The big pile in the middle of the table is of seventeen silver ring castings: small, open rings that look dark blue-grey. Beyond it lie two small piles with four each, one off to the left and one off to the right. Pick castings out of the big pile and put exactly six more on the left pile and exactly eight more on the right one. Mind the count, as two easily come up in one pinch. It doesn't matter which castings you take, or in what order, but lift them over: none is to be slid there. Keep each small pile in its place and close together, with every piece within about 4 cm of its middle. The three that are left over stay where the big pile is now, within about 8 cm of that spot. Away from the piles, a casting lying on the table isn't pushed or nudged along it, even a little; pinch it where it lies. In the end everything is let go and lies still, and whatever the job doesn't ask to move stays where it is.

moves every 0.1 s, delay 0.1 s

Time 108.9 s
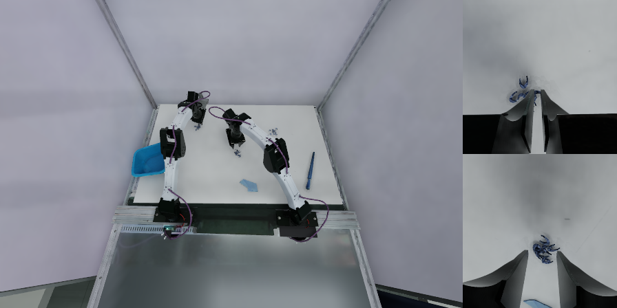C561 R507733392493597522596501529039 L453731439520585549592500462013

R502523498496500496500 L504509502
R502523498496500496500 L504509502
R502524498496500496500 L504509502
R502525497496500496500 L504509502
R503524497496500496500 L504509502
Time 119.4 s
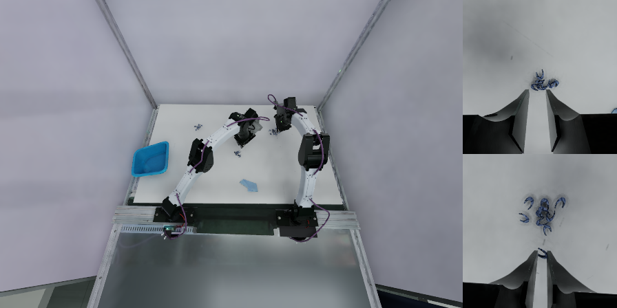C561 R573726416487588545596499528015 L517725388521596517560501420026

L500500502
L500499502
L500496503
L500495502
L500494502
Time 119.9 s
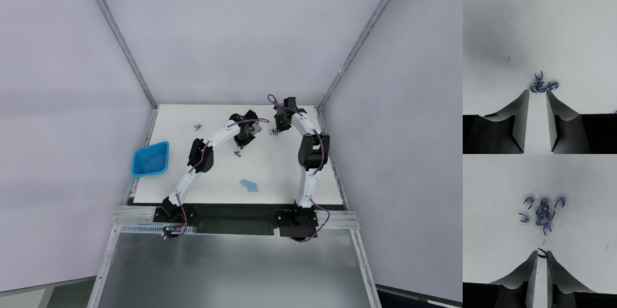C561 R574726416487588545596499528015 L517726388521596517560501420026

L499494502
L499494501
L499494501
L500494501
L500493501
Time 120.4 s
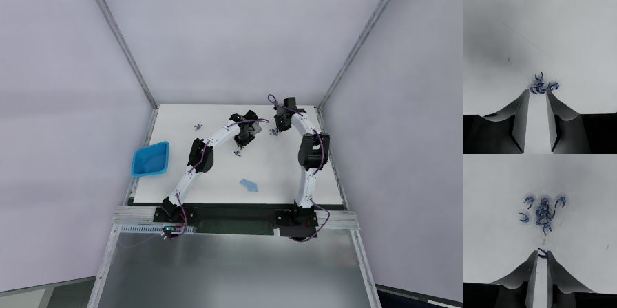C561 R574726416487588545596499528015 L517727388520596517560501420026

L500493501
L500493501
L500493501
L500495501
L500498500
hold
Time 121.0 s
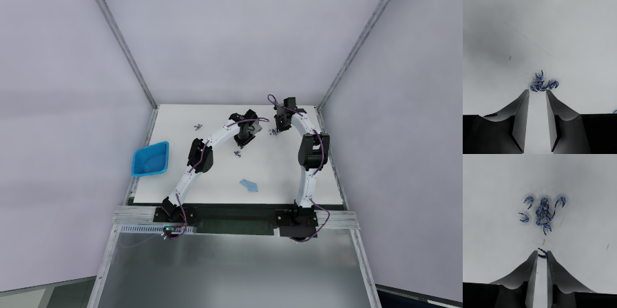C561 R574726416487588545596499528015 L517725388521596518560501420026

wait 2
R495502505 L501506500499500501500
R491504510 L502511501498500502500
R485507516 L502518500497500502500
R481509523 L501525499496501503500
R478511525 L498537496494501505500
R479511522 L497542495493501507500
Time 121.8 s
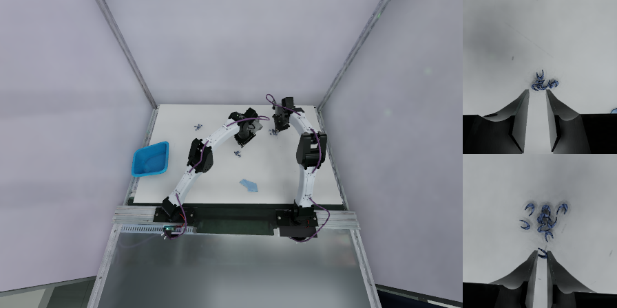C561 R570729419487589544596500528015 L518723389523596519560502420026

R485510517 L496543495493501507500
R491509514 L496542495493501507500
R494507512 L497536496494501506500
R496505512 L497530496495501505500
R495503513503500500490 L498527496495501504500
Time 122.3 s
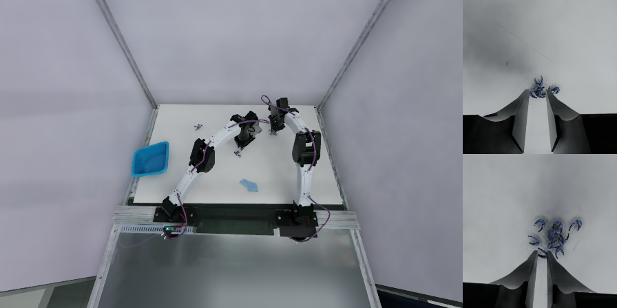C561 R567734420487590542596501528015 L517730388519597515560501420026

R495502513503500500490 L498526496496501504500
R495502513504500500490 L498526496496501504500
R495500513504500500490 L497527496496501504500
R495498513504499501490 L498527496496501504500
R495498513504499501490 L498527496495501504500
